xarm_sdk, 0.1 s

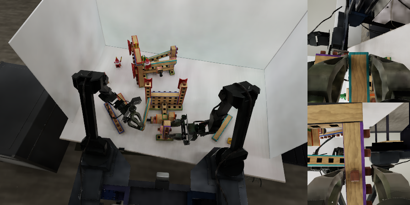R 144 -21 129, -7 96 -26, -100 -6 4, 43. L 155 113 131, -60 -76 -25, -3 34 -94, 31. Camera -197 31 996, 50 3 -87, 7 -100 1
right.set_servo_cartesian([143.5, -20.6, 128.8, 170.3, 74.7, -96.0])
right.set_gripper_position(538)
left.set_servo_cartesian([154.7, 112.8, 131.0, -104.8, -13.1, 144.9])
left.set_gripper_position(392)

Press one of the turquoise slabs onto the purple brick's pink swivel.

right.set_servo_cartesian([140.3, -23.2, 125.9, 165.9, 73.8, -100.9])
right.set_gripper_position(0)
left.set_servo_cartesian([152.4, 101.0, 134.8, -100.8, -9.9, 144.6])
left.set_gripper_position(0)
